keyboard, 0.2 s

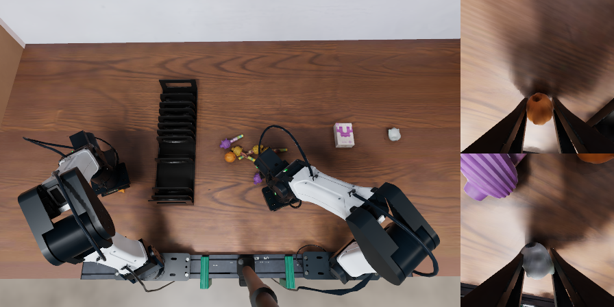R 136 882 168, 0 100 -1, 93 0 36, 30. L -344 880 211, 0 100 0, 94 0 35, 34. Camera 899, -1 94 34, 100 1 0

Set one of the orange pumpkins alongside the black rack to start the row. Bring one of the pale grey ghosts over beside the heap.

R> z20 L> z14
